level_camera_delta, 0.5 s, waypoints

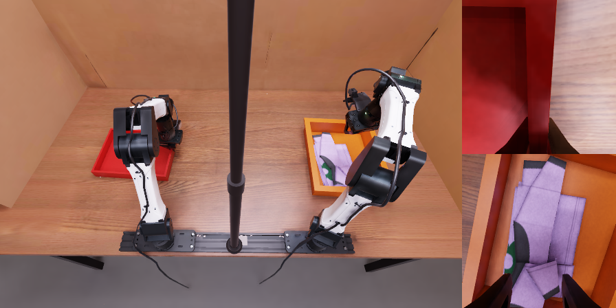R 414 624 510, -1 96 27, 98 -4 21, 34. L -241 818 562, 1 100 -4, 100 -1 -8, 8. Camera 845, 0 84 55, 100 0 0

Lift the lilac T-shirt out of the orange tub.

R485567490480497497501 L495500506503493500537
